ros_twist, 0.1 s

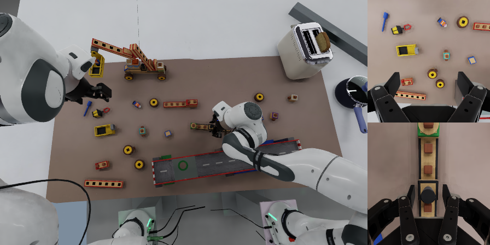R 503 -30 32, 4 26 -96, 99 -13 0, 48. L 549 434 371, 2 3 -100, 5 -100 -2, 87. Camera 324 140 934, 23 -2 -97, -5 -100 1

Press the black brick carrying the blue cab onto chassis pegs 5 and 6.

right_twist: {linear: {x: -0.005, y: 0.001, z: 0.040}, angular: {x: 0.00, y: 0.00, z: 0.00}}
right_gripper: {position: 0.048}
left_twist: {linear: {x: 0.000, y: 0.000, z: 0.000}, angular: {x: 0.00, y: 0.00, z: 0.00}}
left_gripper: {position: 0.087}
